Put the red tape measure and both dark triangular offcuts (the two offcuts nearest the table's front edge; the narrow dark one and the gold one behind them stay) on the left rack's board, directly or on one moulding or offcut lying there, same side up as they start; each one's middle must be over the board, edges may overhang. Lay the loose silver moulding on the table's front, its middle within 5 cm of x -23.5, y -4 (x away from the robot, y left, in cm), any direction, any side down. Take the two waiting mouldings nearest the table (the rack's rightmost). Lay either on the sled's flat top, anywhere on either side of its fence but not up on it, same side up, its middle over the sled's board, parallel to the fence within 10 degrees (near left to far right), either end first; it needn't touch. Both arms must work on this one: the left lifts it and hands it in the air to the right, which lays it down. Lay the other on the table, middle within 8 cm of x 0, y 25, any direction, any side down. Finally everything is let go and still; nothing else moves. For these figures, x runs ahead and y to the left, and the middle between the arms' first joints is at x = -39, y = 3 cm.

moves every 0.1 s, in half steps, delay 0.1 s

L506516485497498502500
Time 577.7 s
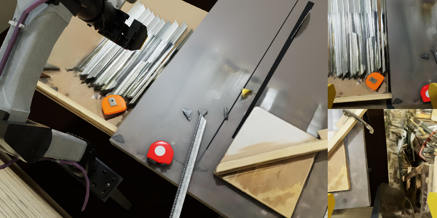C564 R616625256531587539579499439093 L473628364527588539580502440093

L511532472492496503500
L517548455489492506500
L518548447491488504500
L515544444494484505500
L515544446494480505500
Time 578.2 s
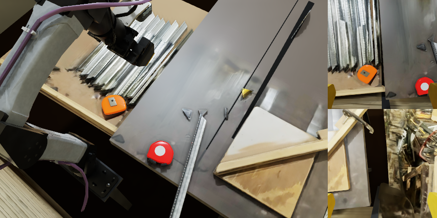C564 R616625256531587539579499439093 L476638356523593530580500440093

L515546449494480505500
L514550452494478505500
L513550450494478505500
L513550450494478505500
L516548451494478505500
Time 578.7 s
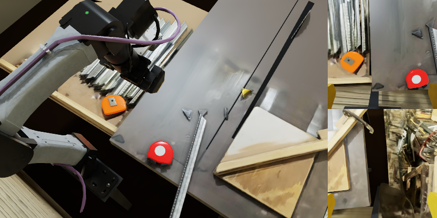C564 R616625256531587539579499439093 L481650344516596523583500444093

L514550452494478505500
L516550451494478505500
L513552450492478506500
L516552451492478506500
L516554451492478506500
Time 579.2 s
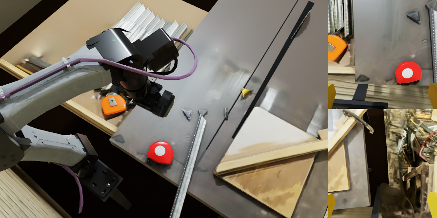C564 R616625256531587539579499439093 L485661333510598516586500450093

L516558451492478509500
L516562451490478510500
L517562450488478511500
L517562450487478510500
L518562447486480508500
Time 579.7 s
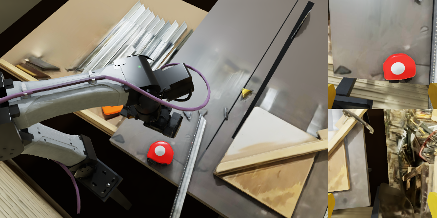C564 R616625256531587539579499439093 L490673322503600509590501456093

L517562445485480506500
L512544459489484506500
L509542468491486504500
L505542476492488503500
L499546476492490506500
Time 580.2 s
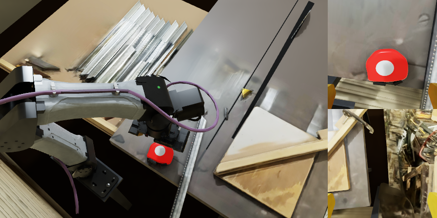C564 R616625256531587539579499439093 L494683315500600504593501463093

L498538477494492505500
L498532481495494504500
L496528488497496502500
L493526490496498505500
L490524490496498505500
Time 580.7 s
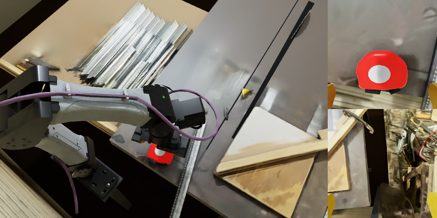C564 R616625256531587539579499439093 L495689313500600502594501466093

L490524490496498505500
L489524488496498505500
L489522488496498505500
L490516490496498505500
L488510491496498505500
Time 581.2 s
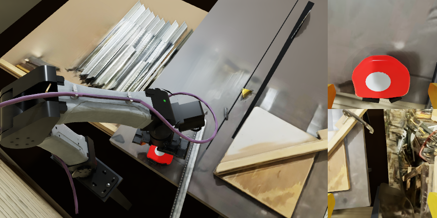C564 R616625256531587539579499439093 L495693313501600502594500466093

L488508491498500507500
L486508491496500508500
L484508489496498508500
L483506490496498508500
L483506490496500508500
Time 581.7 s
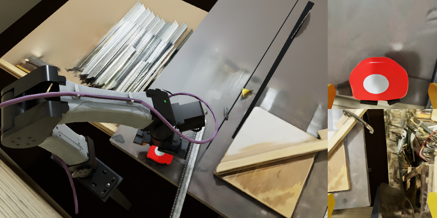C564 R616625256531587539579499439093 L496693313501600502594499466093

L483506490496500508500
L483506490496500508500
L483506490496500508500
L483506490496500508500
L484504492498500507500
L485504494498500507500
L488502494499498506500
L489502496499498506500
L489502496499498506500
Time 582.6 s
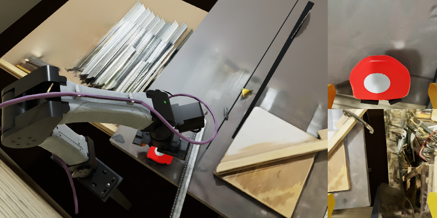C564 R616625256531587539579499439093 L495694312501600501594500466093

L488500497499500506500
L488500497
L489500496
L489500496
L488500497499500506500
L489500498499498506500
L489500498
L489500498
L489500498
L488500494
L487500490
L488500487
L488500484
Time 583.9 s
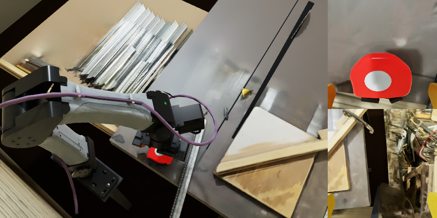C564 R616625256531587539579499439093 L495694311499600501594501466093

L490498490
L492496493
L494502499
L496508501
L496510501
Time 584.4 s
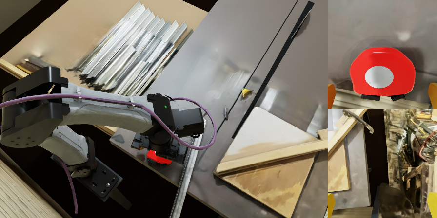C564 R616625256531587539579499439093 L493695310498600500594502467093

L501512502
L507516502
L510516503
L512518503
L512518503
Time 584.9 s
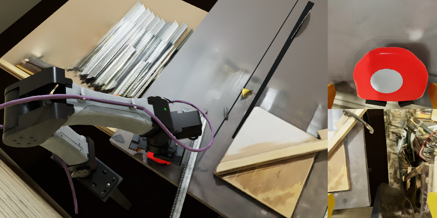C564 R616625256531587539579499439093 L492698309495600500594504467093

L512516503
L512516503
L514516505501500494500
L512516503
L512518503
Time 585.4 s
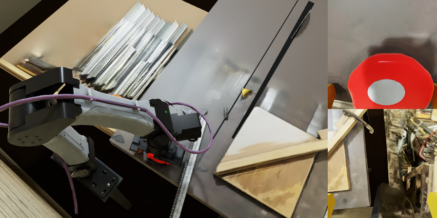C564 R616625256531587539579499439093 L492701309495600500594504467093

L512520503501500494500
L500500500500500500500
L500500500
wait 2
L514504505
L523506508
L520506507500500497467
L514506505500500497467
L502506506503500500482
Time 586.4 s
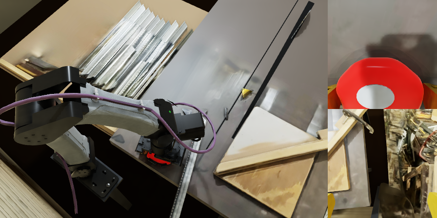C564 R616625256531587539579499439093 L494701309496600498594503467076

L500506507503500500485
L500506507503500500485
L500506507503500500485
L496484505
L494462505
L484438512
L478414517
L473420540504502495490
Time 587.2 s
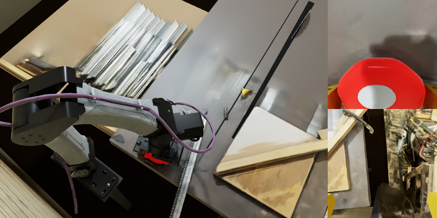C564 R616625256531587539579499439093 L492698309494600498594505467075

L461440559504502495490
R482510509498498501460 L447468569
R462522516495496504460 L443480570503508500490
R441534524494496505479 L441488569504512499490
R432532523494498502500 L437492567503514500490
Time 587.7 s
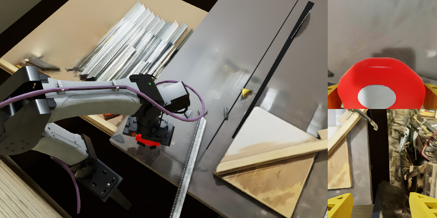C564 R613629259527589537582499442054 L485691320497600498596503472075

R431526521496502498500 L440492567504516499490
R436524521496504498500 L441492569506516501490
R438528521497506500500 L441492569506516501490
R441530521496508501500 L440494570506516501490
R440532520496508501500 L441494571506516501490
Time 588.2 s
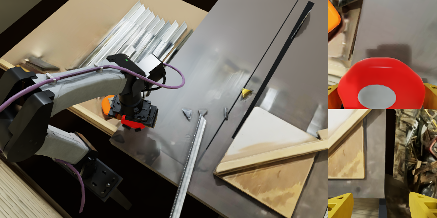C564 R597637265521592533586498449054 L473691333497600497596502473075

R441530521496508501500 L443496575506516501490
R441532521496508501500 L448494581508516501490
R441534524494508502500 L454490589512516499490
R441540524493508500500 L457486597515516496490
R440544527491508502500 L455486601516516498490
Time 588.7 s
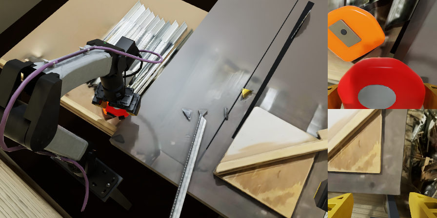C564 R582644271518594530588498453054 L461693344496600493596502472075

R440546527490508503500 L452486603514514499490
R442544529491508502500 L451486601514514499490
R442544529491506502500 L448486601516512501490
R440546527491504502500 L447486599516512501490
R440544527490504503500 L446488598514512502490
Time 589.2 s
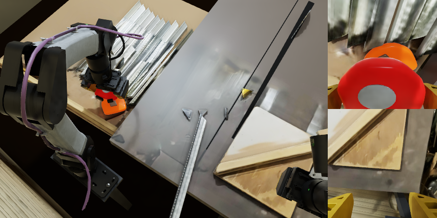C564 R568652277514596525590498456054 L452694358498600493596500471075

R438546527488504501500 L444488599514512502490
R436546528488504501500 L441488599512510503490
R434542529491504502500 L440488597512510503490
R434536532492504503500 L439488595511508504490
R433532535494502505500 L437488589511508504490
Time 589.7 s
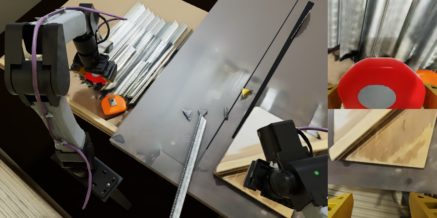C564 R554663282512598516591496459054 L442695373499600495595500470075

R430530537495502506500 L436486585508508504490
R426532535493500508500 L435486581506508505490
R424534532493500508500 L436486578504508505490
R423534530492500509500 L435488573504508505490
R423536530490500507500 L435488571501506504490
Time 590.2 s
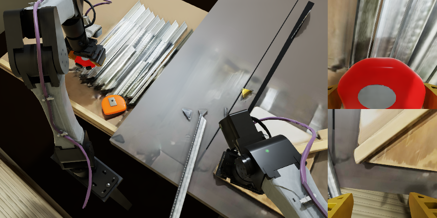C564 R540671290509599513592497462054 L431695390499600499595501469075

R423536530489500508500 L434488569501506504490
R423538527489498508500 L434492569501506504490
R424538525488498507500 L436496565500506503490
R425538523488498507500 L439512555498506504490
R427538522488498507500 L446526548498506504490
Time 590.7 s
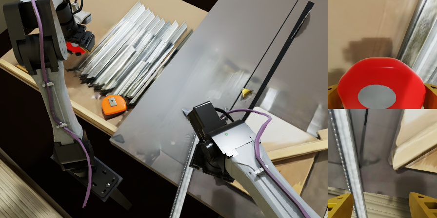C564 R526679297505600509594499465054 L421697404499600500595501468075

R450528510488500504500 L460522527498506504490
R462532503488502504500 L472528516500504503490
R470534500490502503500 L477526512
R473538500490502503500 L478528517504504505490
R474536499491500502500 L479530518505504504490
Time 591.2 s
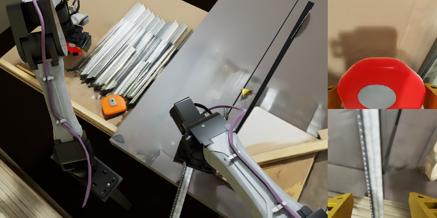C564 R517686301502600505594500467054 L417704408499600497595500467075

R480532497493500500500 L479528518506502505490
R485526496 L479524516506502505490
R489524496 L480522513506502505490
R492526493493502500500 L482524509504502505490
R494530489492502499500 L482526506
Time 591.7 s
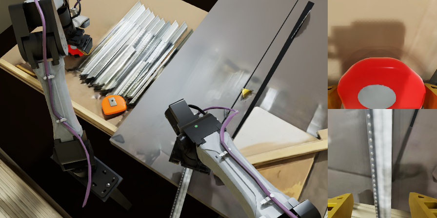C564 R514690302500600505595501468054 L416708409499600498594500467075

R496534485490502497500 L482524506
R498536484490502497500 L482524506
R500532480490502497500 L482524506
R500528480489502496500 L482524506
R500524480488502497500 L482524503
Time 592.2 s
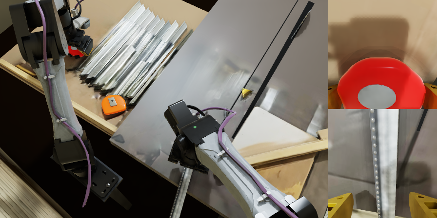C564 R514693303500600506595502468054 L416709409499600498594500467076

R500520480489502496500 L482524503
R501518482490502497500 L482524503
R501516482490502497500 L482524503
R501516482490502497500 L482524503
R502516479489502496500 L482524503
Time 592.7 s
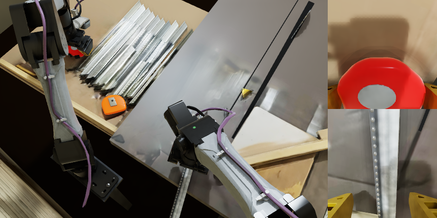C564 R514693303500600506595502468054 L416709409499600498594500467076

R502516479489502496500 L484524502
R502516479489502496500 L484524502
R502516479489502496500 L484524502
R502516479489502496500 L484524502
R503514480490502497500 L484524502
R504510482490502497500 L484524502
